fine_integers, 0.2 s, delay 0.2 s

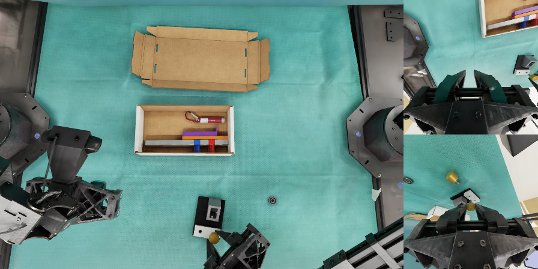R -238 -36 55, 35 35 -87, -72 69 -1, 22. L -134 215 124, 17 -2 -99, -15 -99 0, 21. Camera -130 9 684, 20 -2 -98, 1 -100 2
-23758,-3574,5463,-10394,24334,2671,2156,-13353,21501,12440,31126,-2346,2683,2093

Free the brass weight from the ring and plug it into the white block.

-23502,-3643,4482,-10346,24285,2350,0,-13347,21525,12422,31138,-2351,2699,2018
